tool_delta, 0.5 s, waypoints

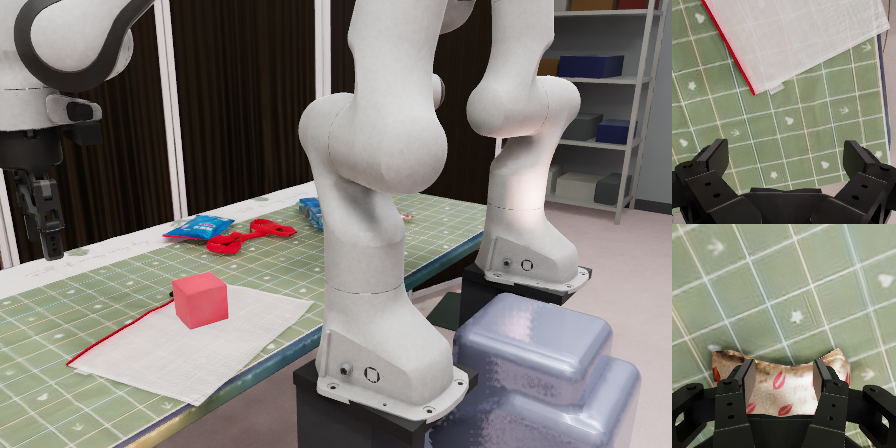R 186 383 1540, -1 100 -2, 48 -1 -88, 44. L -382 255 700, 0 100 0, 62 0 -79, 85. Camera 467, 0 31 95, 100 0 0

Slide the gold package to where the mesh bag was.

R502482559501502496500 L500500500500500500500
